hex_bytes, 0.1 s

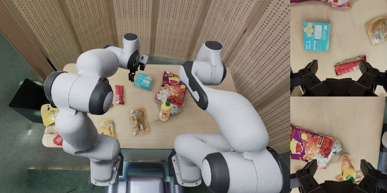R 270 836 520, -2 100 -1, -3 -1 -100, 85. L -65 941 688, 1 100 0, -24 1 -97, 85. Camera 1151, 1 87 49, 100 -1 0

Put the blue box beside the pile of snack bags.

800800800800800800000842789886808806826003
